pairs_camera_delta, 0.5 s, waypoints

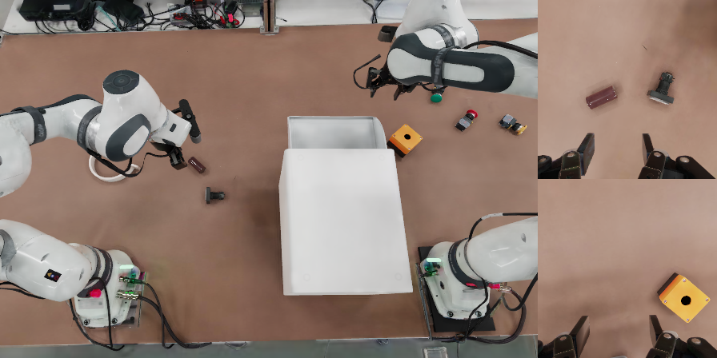R 347 -252 958, 1 37 93, 99 13 -6, 62. L -263 -63 945, 9 35 93, 39 85 -36, 50. Camera 1038, -2 -36 -93

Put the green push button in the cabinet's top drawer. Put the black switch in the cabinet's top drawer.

R: position x=+173 y=-76 z=+97 rotation rx=+0.5 ry=+4.0 rz=+8.4 grip=+1 | L: position x=+58 y=+92 z=+50 rotation rx=+1.8 ry=+8.6 rz=+17.2 grip=+1
